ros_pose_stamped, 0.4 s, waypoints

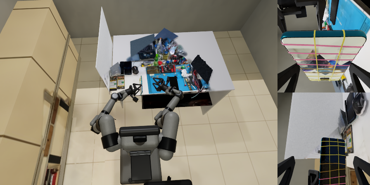R 533 -158 168, 66 75 -3, 1 -5 -100, 89. L 495 -28 140, 44 -88 -20, -2 22 -98, 76. Camera -158 4 1315, 46 -2 -89, -6 -100 -1
right_pose: {position: {x: 0.5330, y: -0.1575, z: 0.1682}, orientation: {x: -0.676, y: 0.239, z: -0.258, w: 0.648}}
right_gripper: {position: 0.0888}
left_pose: {position: {x: 0.4946, y: -0.0285, z: 0.1398}, orientation: {x: -0.147, y: 0.761, z: -0.609, w: 0.170}}
left_gripper: {position: 0.0756}

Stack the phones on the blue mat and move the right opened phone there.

right_pose: {position: {x: 0.5330, y: -0.1435, z: 0.1667}, orientation: {x: -0.662, y: 0.247, z: -0.249, w: 0.662}}
right_gripper: {position: 0.0899}
left_pose: {position: {x: 0.4955, y: -0.0343, z: 0.1524}, orientation: {x: -0.154, y: 0.731, z: -0.643, w: 0.168}}
left_gripper: {position: 0.0342}
